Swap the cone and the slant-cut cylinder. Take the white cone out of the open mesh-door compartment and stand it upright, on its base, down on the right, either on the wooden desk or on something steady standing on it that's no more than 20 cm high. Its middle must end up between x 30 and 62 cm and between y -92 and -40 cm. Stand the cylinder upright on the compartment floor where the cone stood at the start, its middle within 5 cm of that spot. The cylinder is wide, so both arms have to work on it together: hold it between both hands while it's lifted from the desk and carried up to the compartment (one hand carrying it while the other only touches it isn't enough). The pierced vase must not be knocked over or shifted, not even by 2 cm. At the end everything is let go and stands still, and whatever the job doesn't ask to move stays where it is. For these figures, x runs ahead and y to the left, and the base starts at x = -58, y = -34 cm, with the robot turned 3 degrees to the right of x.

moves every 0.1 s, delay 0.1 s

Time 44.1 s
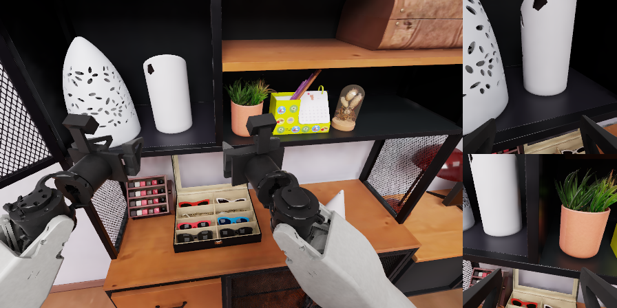C535 R503567356466501594594500534070e589641264 L441568359518499598598500482075e391630225 E500536

hold
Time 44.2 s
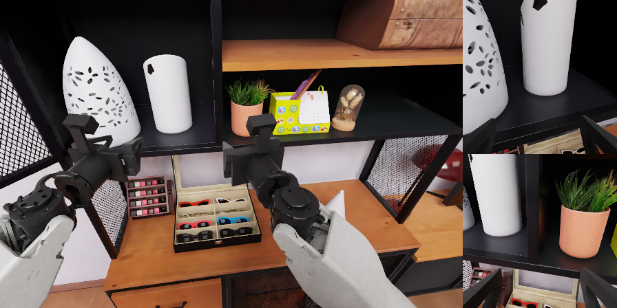C535 R503567356466501594594500534070e589641264 L441568359518499598598500482075e391630225 E500536

done
